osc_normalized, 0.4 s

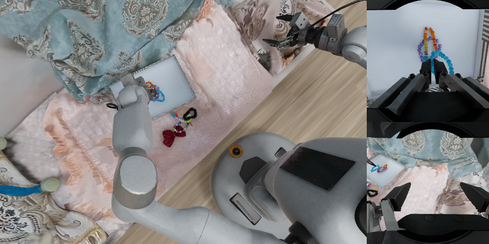R 426 -339 280, 81 20 -55, 25 -97 1, 98. L 597 123 67, 14 -28 -95, -34 -92 21, 9. Camera 318 197 1143, 9 -8 -99, -69 -72 0

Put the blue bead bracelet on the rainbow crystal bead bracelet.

[0.000, 0.000, 0.000, 0.000, 0.000, 0.000, -1.00, 0.017, -0.006, -0.004, 0.001, 0.000, 0.015, 0.98]
